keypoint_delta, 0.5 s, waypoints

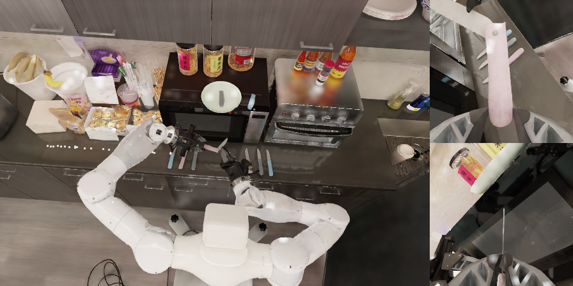R 64 971 526, -37 3 93, 65 72 24, 1. L -20 1022 565, 80 60 6, -34 52 -79, 20. Camera 1216, 2 87 50, 100 -2 0

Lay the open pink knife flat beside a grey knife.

R488514490522485507516478505 L491518467518474535493503510
